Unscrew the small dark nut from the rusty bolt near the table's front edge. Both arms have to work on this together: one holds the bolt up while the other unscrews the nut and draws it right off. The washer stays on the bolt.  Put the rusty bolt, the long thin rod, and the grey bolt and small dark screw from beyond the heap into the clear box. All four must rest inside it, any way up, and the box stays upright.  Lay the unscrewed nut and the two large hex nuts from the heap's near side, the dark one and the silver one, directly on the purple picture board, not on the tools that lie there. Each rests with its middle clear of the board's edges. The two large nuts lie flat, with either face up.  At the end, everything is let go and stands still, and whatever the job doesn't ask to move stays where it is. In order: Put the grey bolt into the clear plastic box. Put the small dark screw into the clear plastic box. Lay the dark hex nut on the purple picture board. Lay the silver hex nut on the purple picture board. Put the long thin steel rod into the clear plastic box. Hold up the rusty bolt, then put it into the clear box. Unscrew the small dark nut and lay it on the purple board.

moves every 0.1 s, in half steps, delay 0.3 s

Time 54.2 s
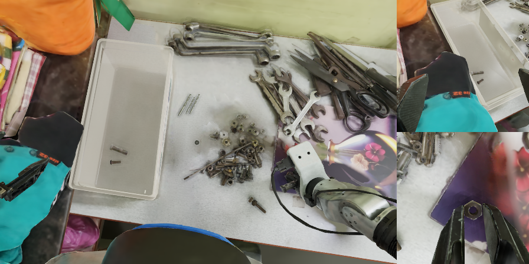C575 R553676273484592535592501540015e577600229 L434616277545560566585494447082e416609212

R499508502
R499506502
hold
R498502501500500500514
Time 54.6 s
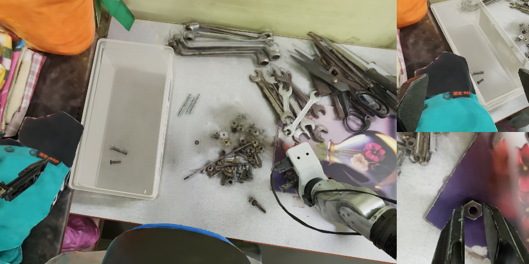C575 R554679273484592536592500540015e577602230 L434616277545560566585494447082e416609212

R498500501500498500509
R498500501500498500506
hold
hold
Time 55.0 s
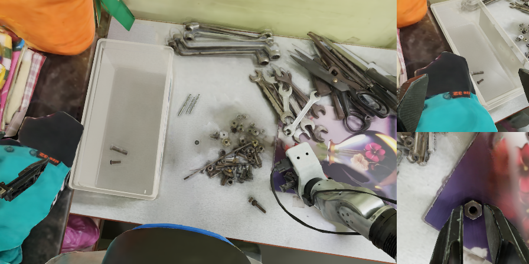C575 R554679273484592536592500540021e577602230 L434616277545560566585494447082e416609212

hold
R499488498
R499476498
R499468496
R499464498
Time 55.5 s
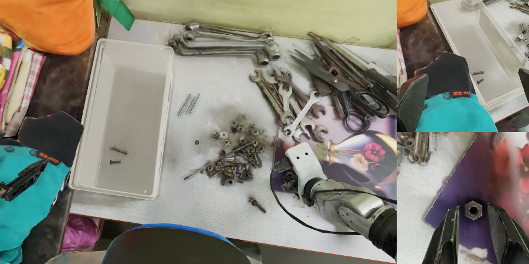C575 R554679273484592536591500541024e577602230 L434616277545560566585494447082e416609212

R499464498
R498464499
R498464499
R498470499
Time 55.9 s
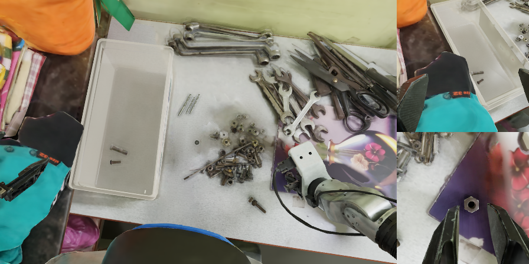C575 R554674272485592536591499541024e577599228 L434616277545560566585494447082e416609212

R500484500
R498492501
R501496502
R501496502
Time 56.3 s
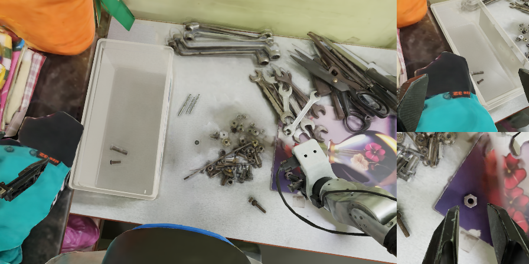C575 R554669272484592535591500541024e577595226 L434616277545560566585494447082e416609212

R503496503
R503496503
R501496504
hold
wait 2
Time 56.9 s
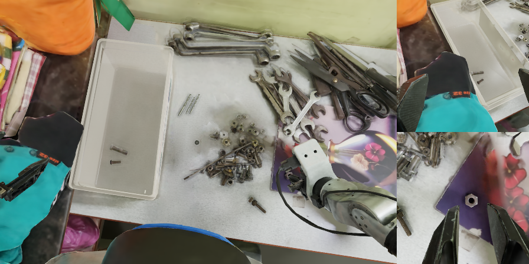C575 R554668272484592535591500541024e577594226 L434616277545560566585494447082e416609212

hold
R494502502e501502502
R478506502502498501500e501508510
R451510503503496503500e500518521
R425514498504492507500e498526532
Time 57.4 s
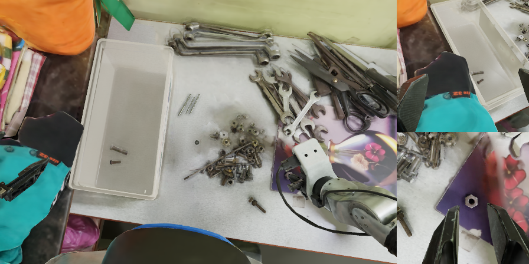C575 R554668272484592536591500541024e577595227 L434616277545560566585494447082e416609212

R408514490504492507500e497530540
R404510483504492505500e494532545
R403506473502492506500e489532549
R413504464501492502500e485528550
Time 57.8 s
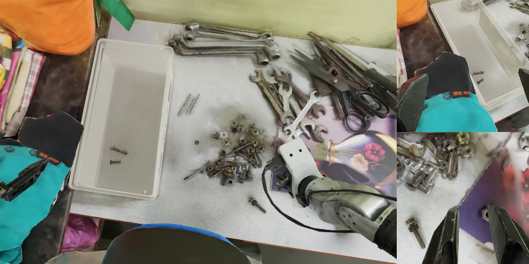C575 R545669274481591538590500544024e577598230 L434616277545560566585494447082e416609212

R426500458498492501500e484524546
R444498455496494499500e482520540
R462498459495494497500e486514531
R474500468495496497500e489510522
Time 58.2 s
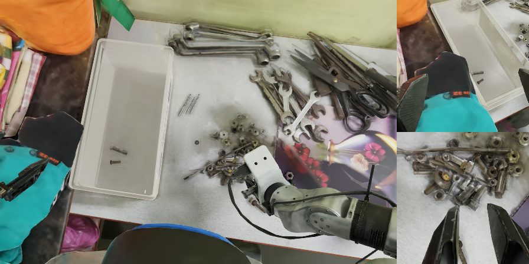C575 R529670271477589540587500549024e575603239 L434616277545560566585494447082e416609212

R486502479e493508512
R492502488
R493500491
R492500492
